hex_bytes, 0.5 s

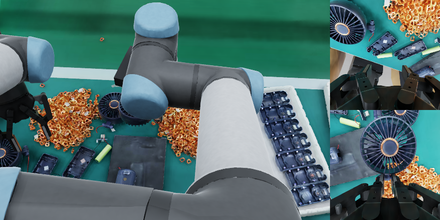R -13 721 463, 0 100 0, 31 0 95, 12. L -301 724 391, 27 82 -51, 89 0 46, 58. Camera 838, 0 84 55, 100 0 0

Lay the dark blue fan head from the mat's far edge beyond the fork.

88C68F8887C97ACC42FFC80080080080080080051E
